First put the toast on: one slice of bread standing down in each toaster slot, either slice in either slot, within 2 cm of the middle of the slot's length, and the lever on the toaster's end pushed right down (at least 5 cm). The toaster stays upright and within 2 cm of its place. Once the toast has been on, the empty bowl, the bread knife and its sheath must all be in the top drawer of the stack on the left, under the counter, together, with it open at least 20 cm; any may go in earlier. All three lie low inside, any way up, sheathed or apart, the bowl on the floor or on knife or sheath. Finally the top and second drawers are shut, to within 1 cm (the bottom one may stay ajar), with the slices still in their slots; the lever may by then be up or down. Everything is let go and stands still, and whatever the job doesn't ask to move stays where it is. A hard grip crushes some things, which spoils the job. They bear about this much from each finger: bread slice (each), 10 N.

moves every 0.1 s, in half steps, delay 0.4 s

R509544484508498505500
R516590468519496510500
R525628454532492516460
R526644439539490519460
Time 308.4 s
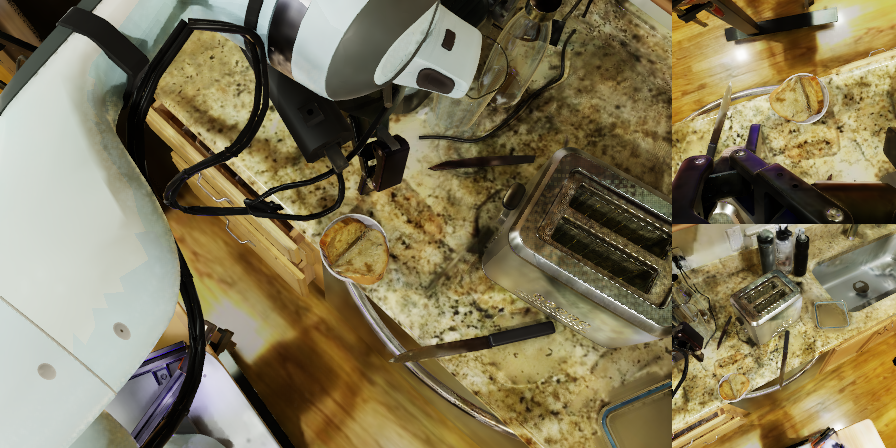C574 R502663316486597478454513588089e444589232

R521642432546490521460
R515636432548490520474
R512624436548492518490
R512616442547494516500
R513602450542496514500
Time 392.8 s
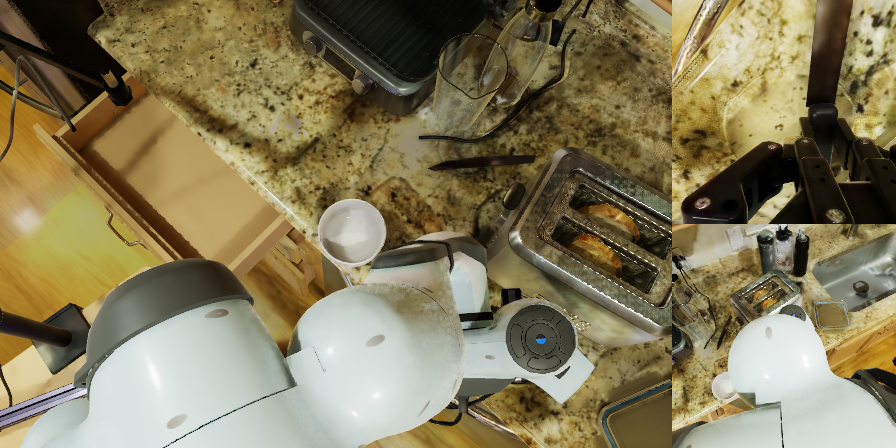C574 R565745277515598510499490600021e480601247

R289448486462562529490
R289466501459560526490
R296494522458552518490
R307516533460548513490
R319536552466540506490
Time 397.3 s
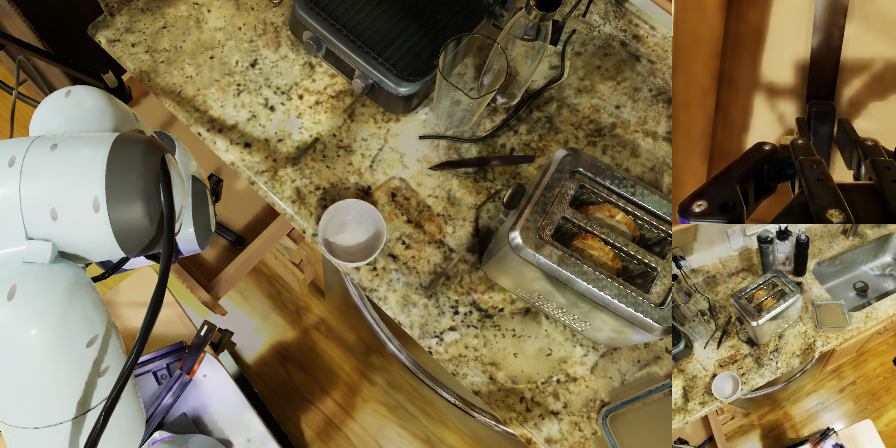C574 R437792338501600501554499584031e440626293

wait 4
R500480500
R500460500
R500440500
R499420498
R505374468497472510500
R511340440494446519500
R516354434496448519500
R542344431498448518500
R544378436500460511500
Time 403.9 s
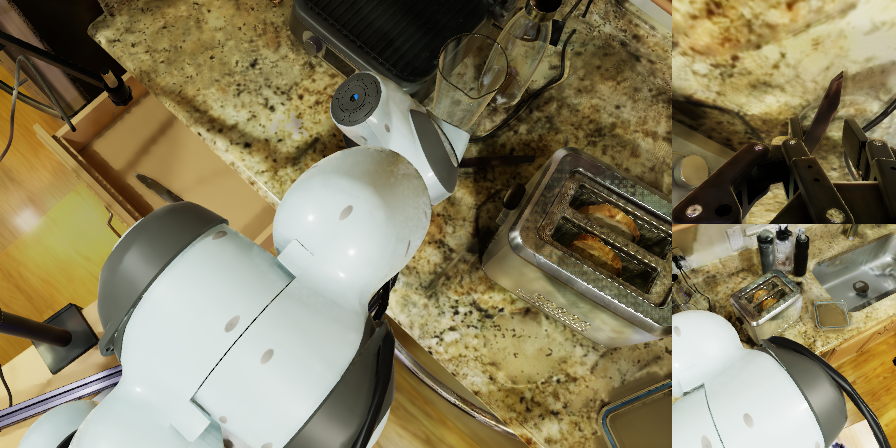C574 R546746347545589510474503597035e485611263

R508522527505496502500
R505520526
R505520524
R505522519503498503465
R505518513501500502465
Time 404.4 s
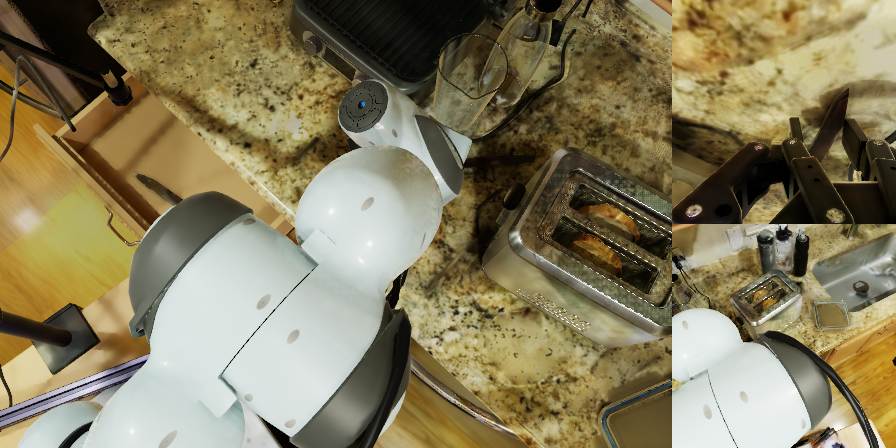C574 R548752348545589510474502596035e488615266

R504512509501500502465
R502504506500500500481
R496504500500500500485
R494506496498500501485
R494504496499500503485
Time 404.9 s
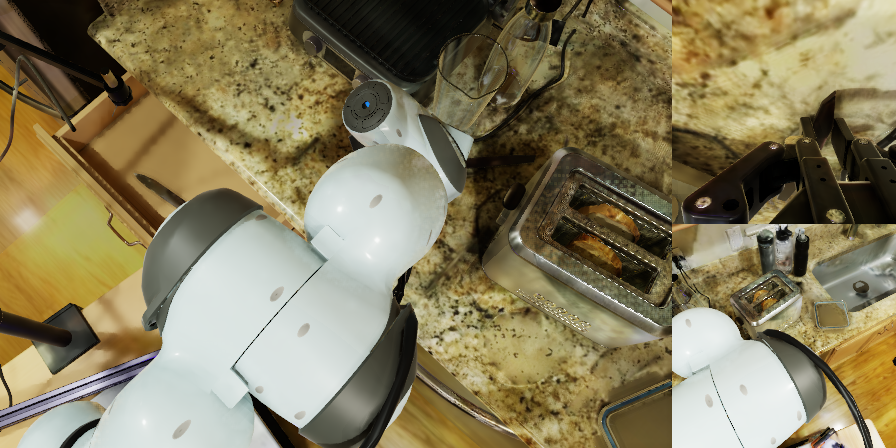C574 R549754351544589512473500596017e490617268

R494504496
R494504496
R494504496
R494504496
R494504496
R494504496
R494504496
R494504496
R494504496
R494504496
R494504496
R494504496
R494504496
R494504496
R494504496
R494504496
R494504496
R492482495
R492458495
R463420476506508504490
R437380458514518503490
R396364428521518505490
R363360404527520503490
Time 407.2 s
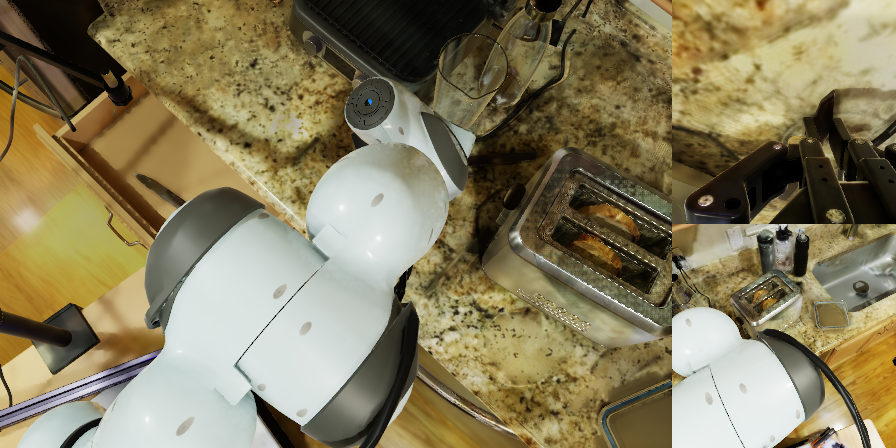C574 R549754352543589512473500596015e489617267

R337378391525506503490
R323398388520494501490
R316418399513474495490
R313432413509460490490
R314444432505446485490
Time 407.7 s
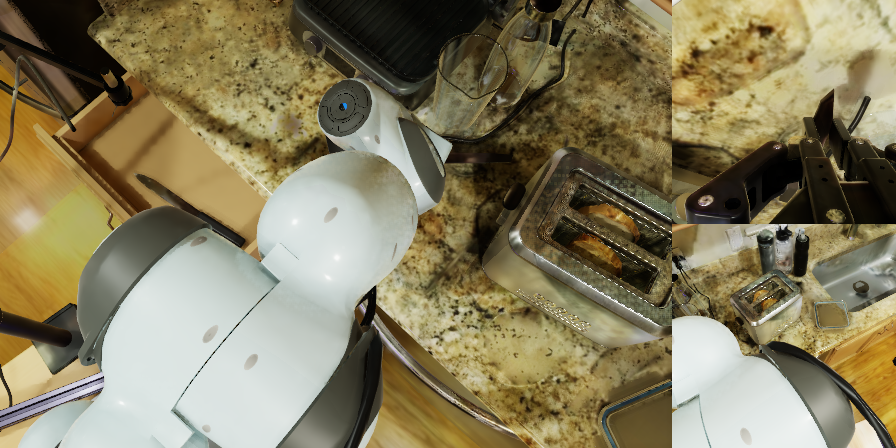C574 R533742348537591519481487597015e481607260

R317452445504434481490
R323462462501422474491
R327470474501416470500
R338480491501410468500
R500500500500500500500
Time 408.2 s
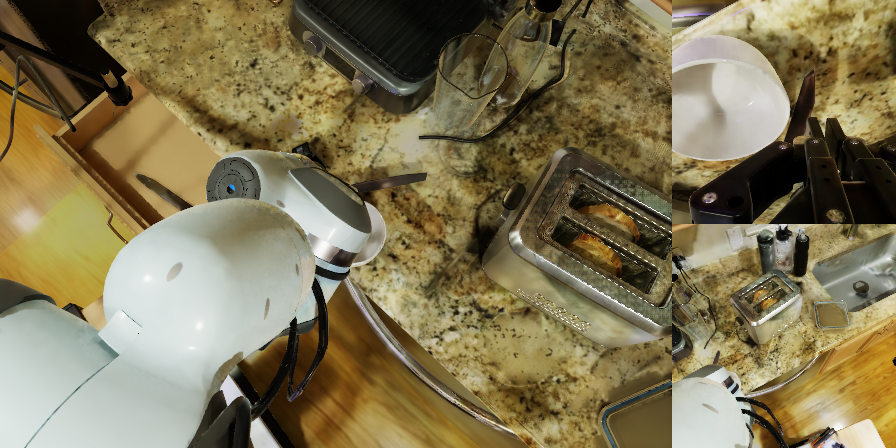C574 R495735334528590533458480589005e462594248

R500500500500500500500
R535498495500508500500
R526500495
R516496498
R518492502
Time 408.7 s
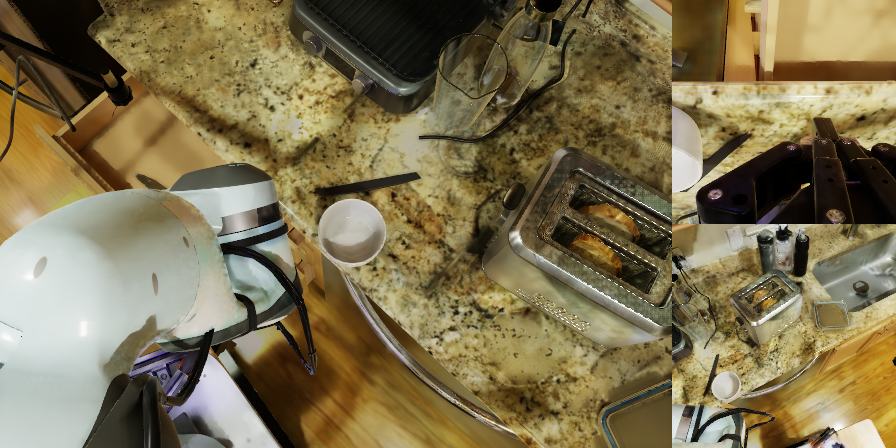C574 R465736330518589542424486564000e452592245

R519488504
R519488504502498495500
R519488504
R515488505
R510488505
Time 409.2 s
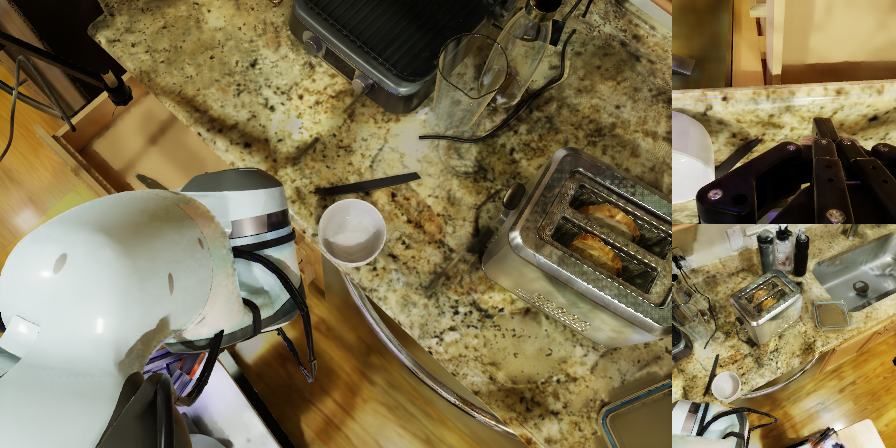C574 R466737329518590540426485566000e453592246

R505490502
R502492499
R500492500
R499494498
R524492525499510503500
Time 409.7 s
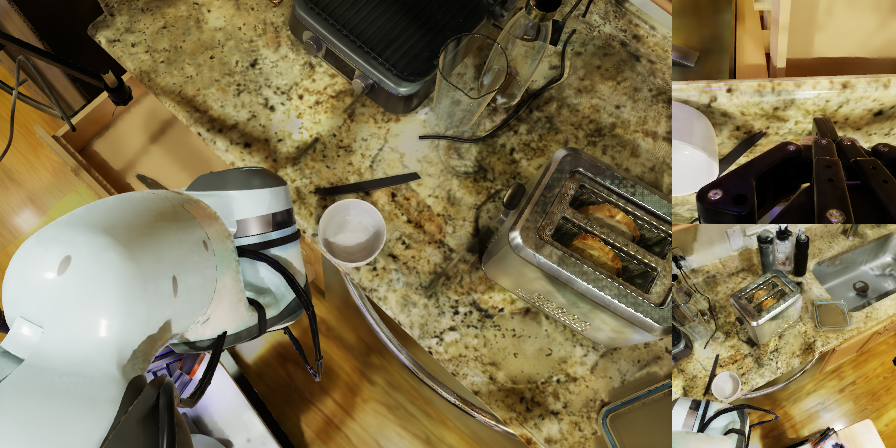C574 R469736330519590540426486565000e454592246

R547490546496520506500
R547494544496518506500
R553498544494520507534
R537508531492516507534
R545510541490520508534
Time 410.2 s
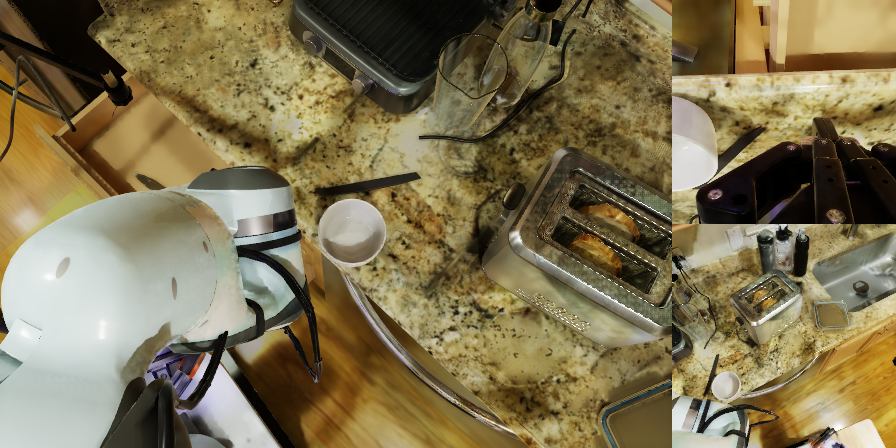C574 R470735332520589540427486567000e454592245

R535518525489516506521
R544518530486518508508
R533524524486516509500
R547518540483518513500
R561518548480522516500
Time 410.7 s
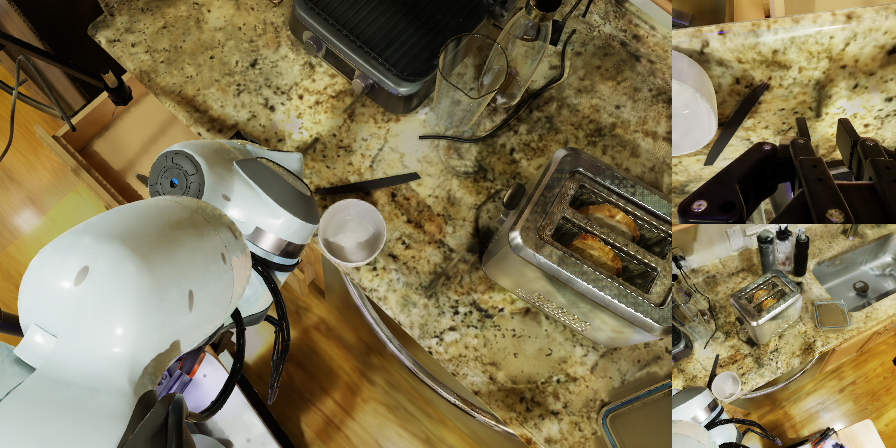C574 R480730341522590537435485575030e455592245

R575516557477526519500
R585524555475528524500
R588532550473530531500
R591550532473532536500
R590562517472534538500
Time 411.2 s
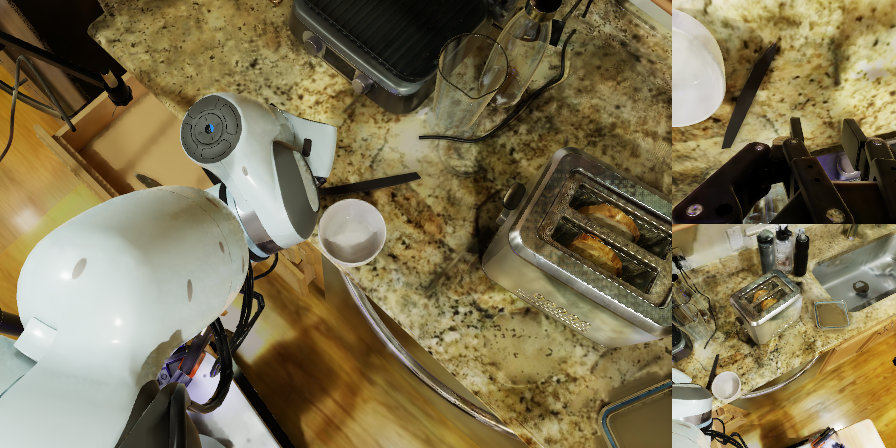C574 R492726346524593529446488583034e456593246

R580578491475534535500
R568590472477532535500
R548600458482528531500
R533606451485522527500
R508586469491514521500
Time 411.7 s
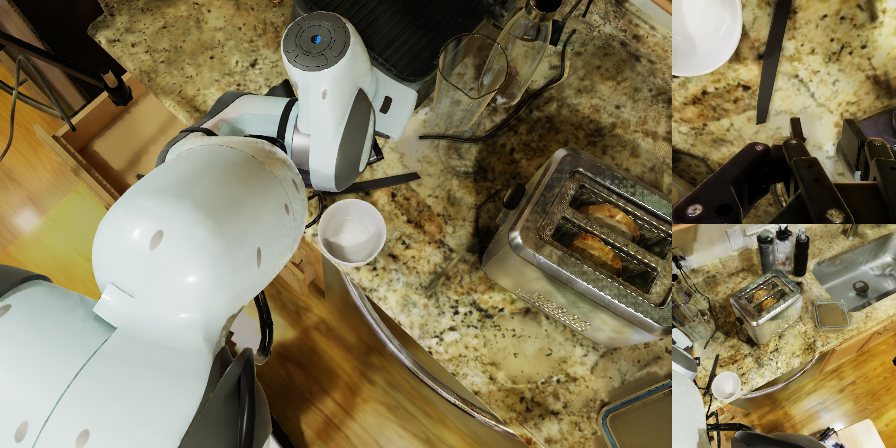C574 R513725350516598511465495594034e465596252

R488562485494508517500
R475542503495504515500
R472530511496502512500
R471530509496502512500
R471532507496502512500
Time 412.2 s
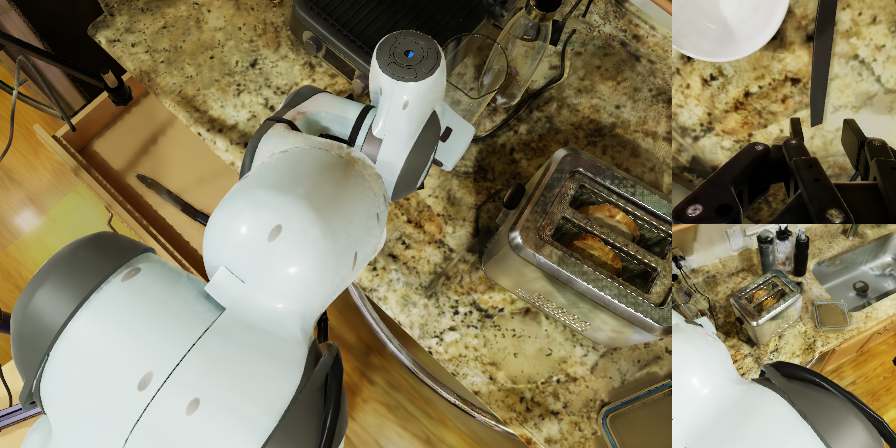C574 R526736341507600501481500598034e476602257

R475530507495500510500
R485522506497500508500
R493514505
R499504503
hold
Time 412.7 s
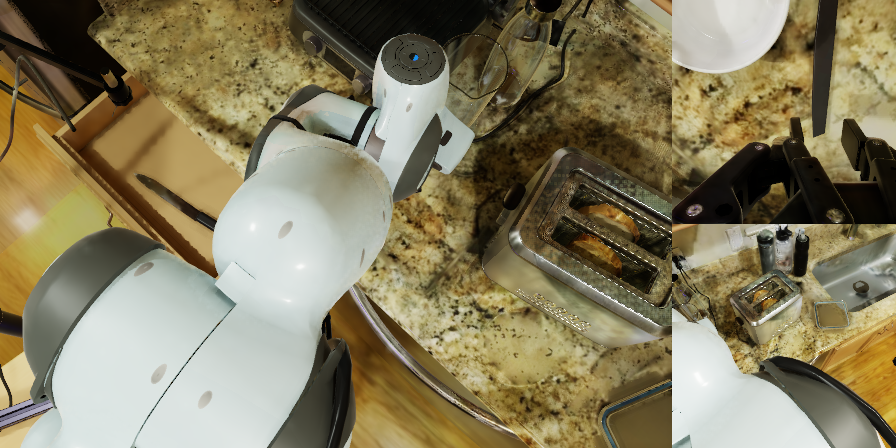C574 R524739342504600500482500598034e478603257

R501494497
R500494496
R500494496
R499496496
R499496496
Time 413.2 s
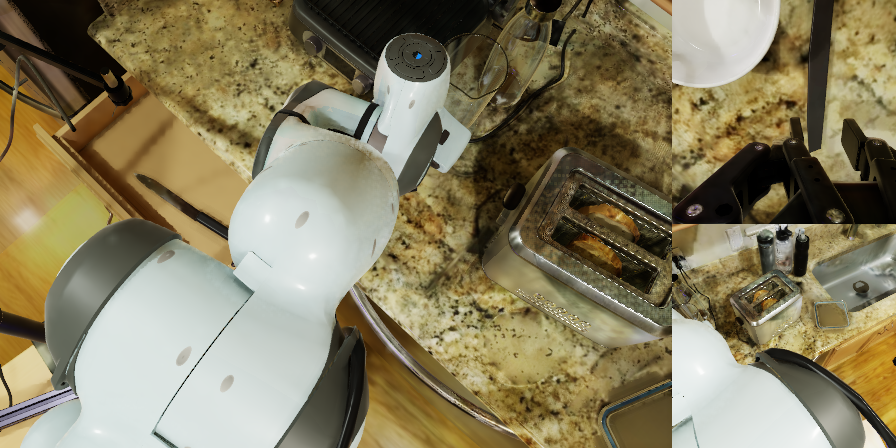C574 R523741343500600499482501598034e480605260

R499496496
R499496496
R499496496
R494518496
R487542494
R483564496
R482582498502500499500
R493582503
R500576504
R507556506
R509536507
R510522509
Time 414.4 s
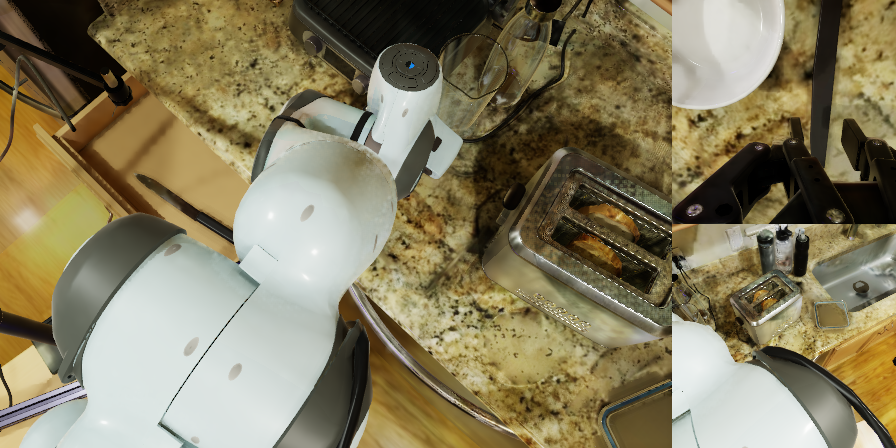C574 R520747342499600499481501598034e480606261

R510516509502502495500
R510514509502502495500
R509514507
R507514506
R504510505
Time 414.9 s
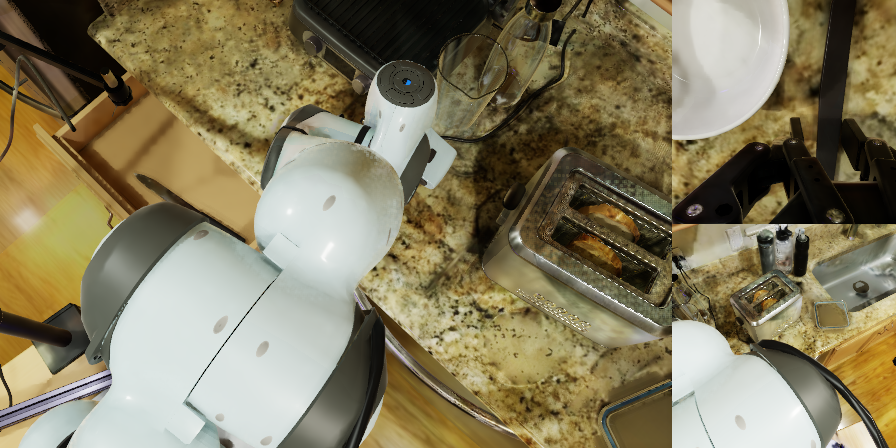C574 R519753341498600499481501598034e483609264

R501506504500500500466
R501504502500500500466
R500504500500500500466
R497506499500500500482
R497506499500500500484
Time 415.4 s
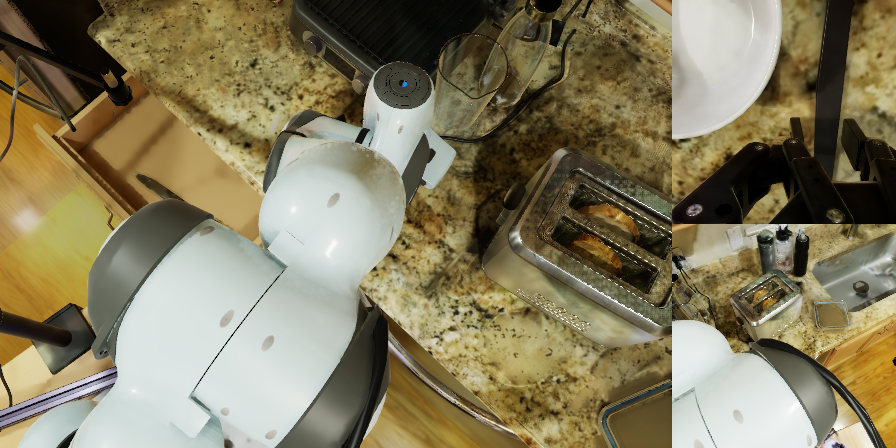C574 R520755342500600500482500598034e484610264

R497506499500500500484
R497506499501500502484
R497506497
R497506497
R497506497
R497506497
R497506497
R497506497
R497506497
R497506497
R497506497
R495506498
R497506497
R497506497
R497506497
R497506497
R497506497
R497506497
R497506497
R497492497
R495480498
R495450498
R495422498
R466396496500498500490
R436376490
R393388478500496500490
R362408464501496502490
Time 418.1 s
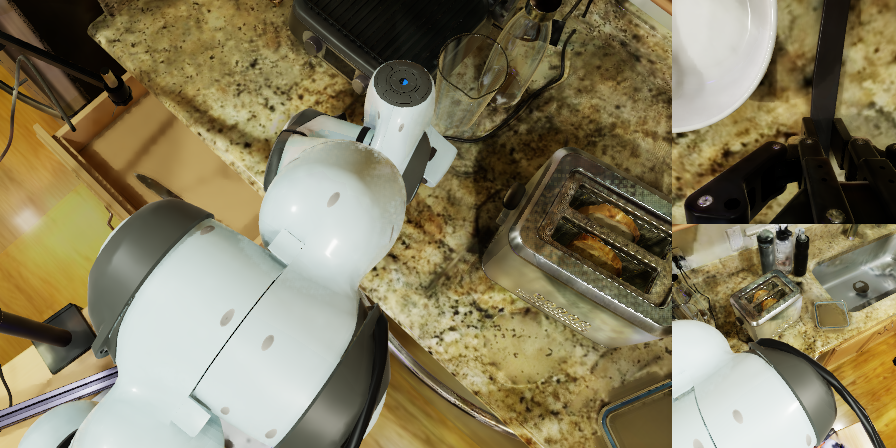C574 R521754343501600500482500598016e483610264

R345436447501500502490
R342452438501506502490
R346466432501514504490
R353474428502520506490
R361484420501530508490
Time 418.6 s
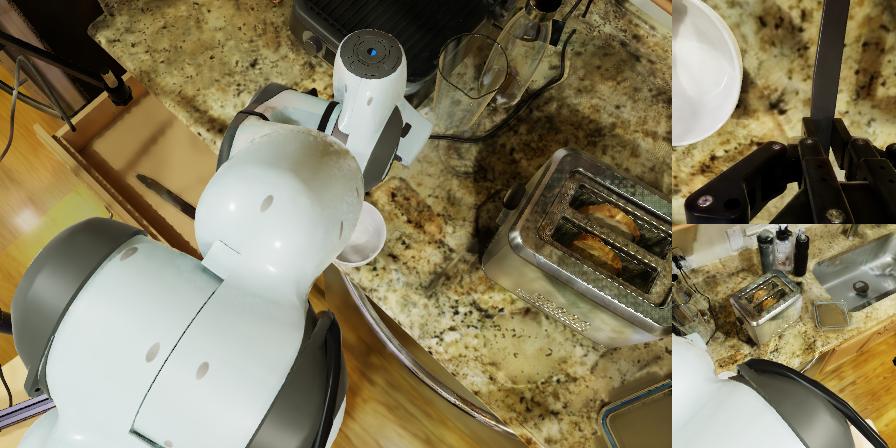C574 R508741347500600502480498598016e474603260

R367492416499538509490
R377508412495548508490
R385522411490556508490
R397540419485560506490
R405556429482562503490
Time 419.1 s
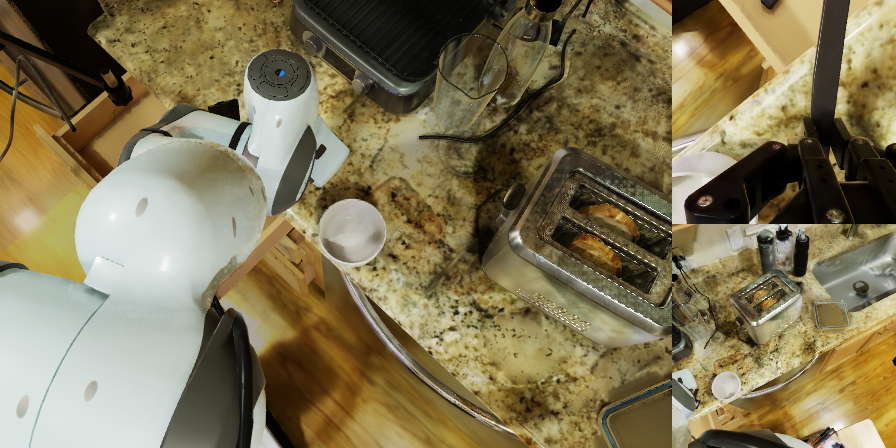C574 R478741340493600503491496599016e462597255

R416568448480558499490
R423580467480550497490
R436586484481542496490
R443586496483534494490
R454580509485526493490
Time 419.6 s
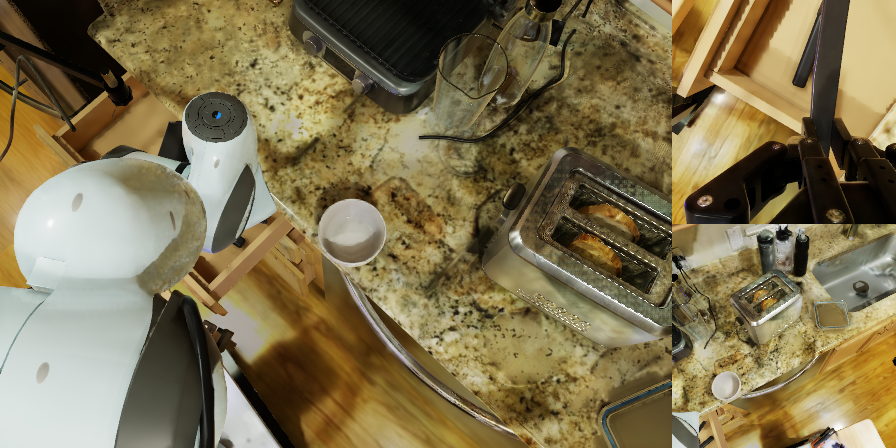C574 R455749328488599498527505596016e457596256

R459574516486520492490
R474570516491514493490
R487570516494508496490
R500570511
R507572506
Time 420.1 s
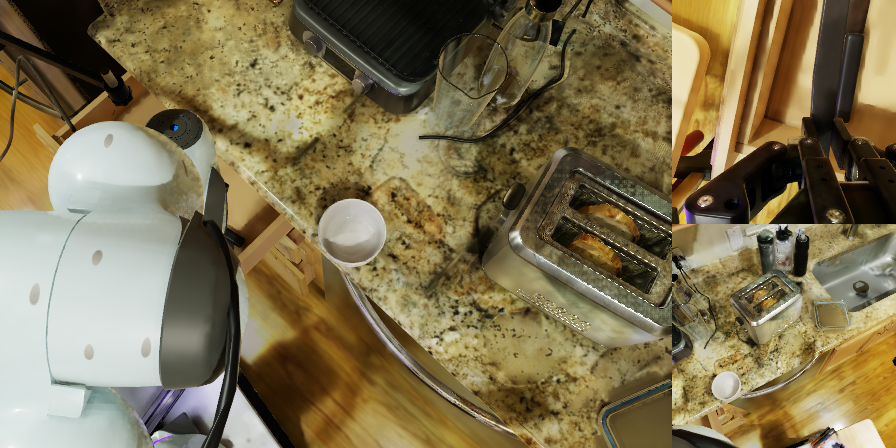C574 R442765324491599490551514585016e458604270

R508572505
R506572504
R502564506
R500556506
R499530509
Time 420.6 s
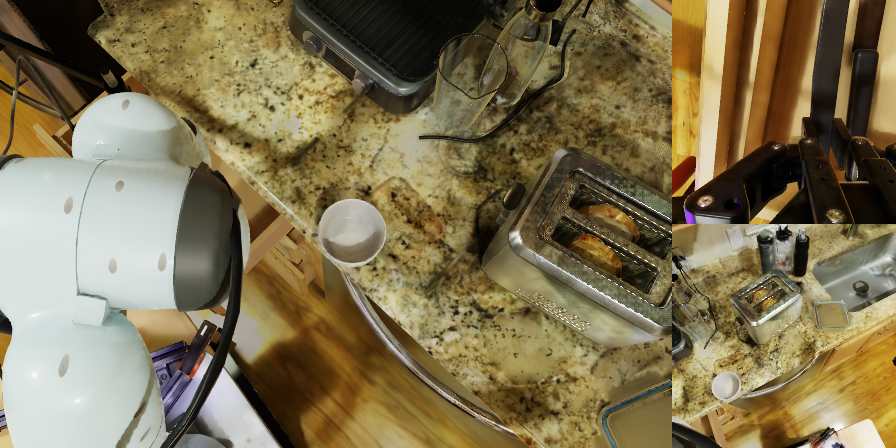C574 R439780326492599487555516582016e456615284

R501510508
R502492510
R500500500
hold
hold
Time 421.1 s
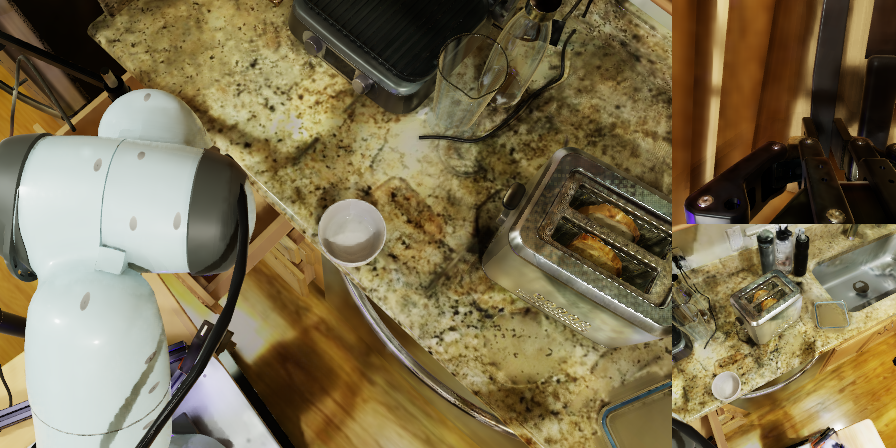C574 R439793325492599486555516582016e455626292

hold
hold
hold
R500500500500500500514
R500500500500500500507
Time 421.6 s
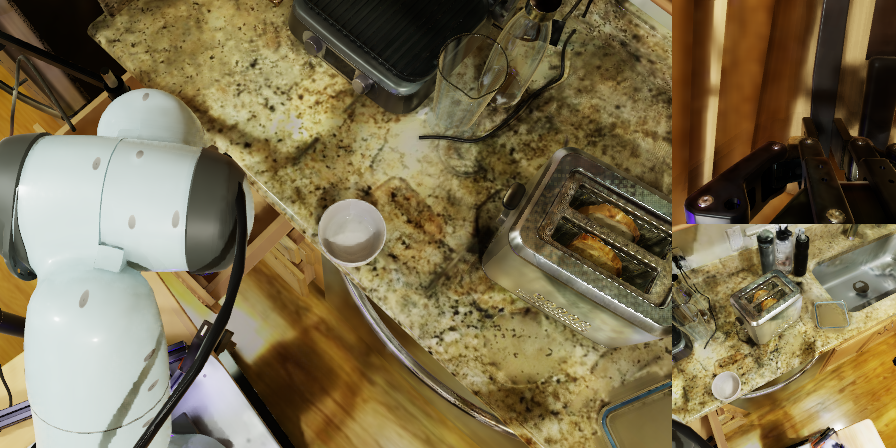C574 R439794325492599486555516582016e455626293

R500500500500500500507
hold
hold
hold
hold
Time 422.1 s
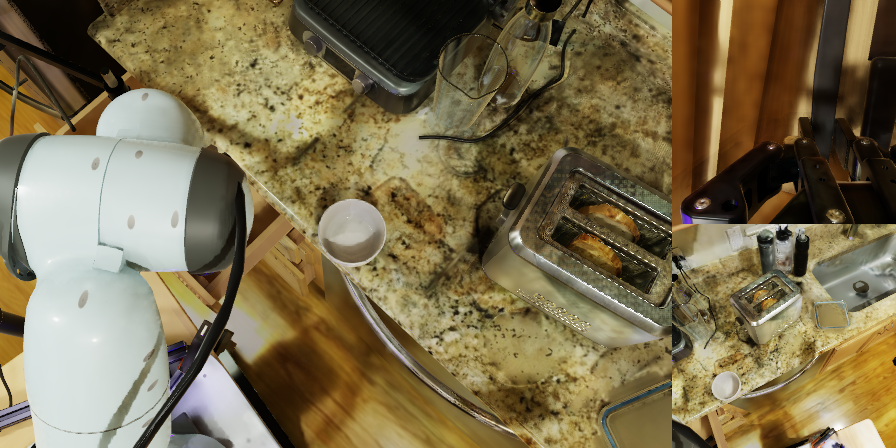C574 R439793325492599486555516582023e455626292

R500488500
R501476502
R505452507
R508430510
R512398510
R516372509
R518346502
R517332494
R514364480
R510404470
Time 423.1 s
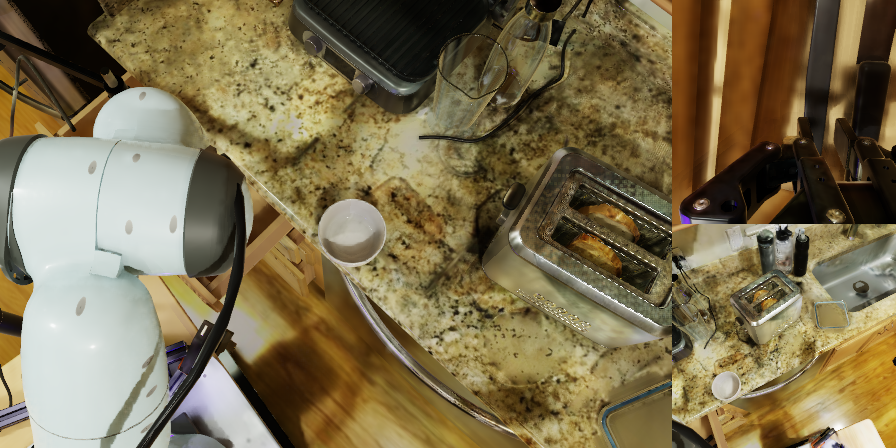C574 R440790328492599487555515582023e455623290

R506442466
R502466465
R499474470
R500472477
R503470484
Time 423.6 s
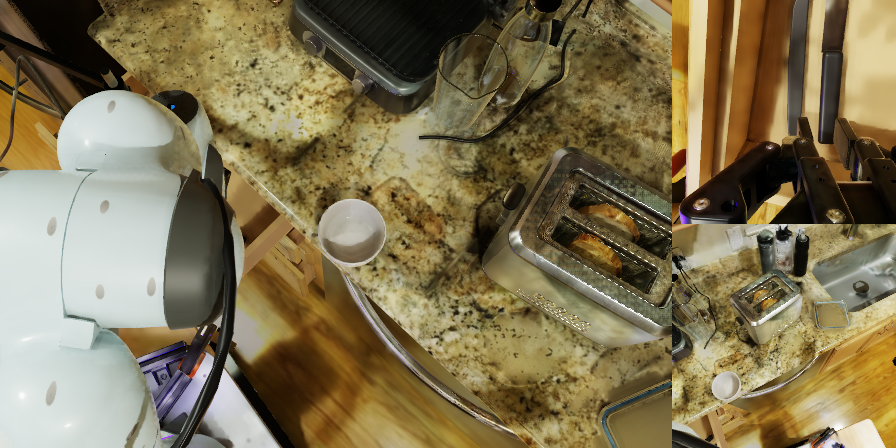C574 R442771332493599488556514582023e456610279

R505472490
R505478496
R502486499
R500496500
R498504501
